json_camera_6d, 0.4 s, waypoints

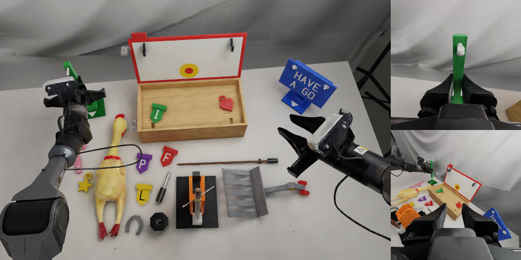R 195 -8 624, -61 -45 65, 69 -71 15, 31. L -349 -142 883, -22 -73 64, 97 -20 11, 16. Camera 899, 0 -43 -90
{"right": {"position": [0.195, -0.008, 0.624], "rotation": [-0.392, -0.544, -0.742, 0.690, -0.708, 0.154], "gripper": 0.031}, "left": {"position": [-0.349, -0.142, 0.883], "rotation": [-0.044, -0.650, -0.758, 0.974, -0.196, 0.111], "gripper": 0.016}}

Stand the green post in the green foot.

{"right": {"position": [0.196, -0.010, 0.626], "rotation": [-0.396, -0.542, -0.741, 0.691, -0.707, 0.148], "gripper": 0.032}, "left": {"position": [-0.351, -0.140, 0.890], "rotation": [-0.050, -0.642, -0.765, 0.974, -0.202, 0.106], "gripper": 0.000}}
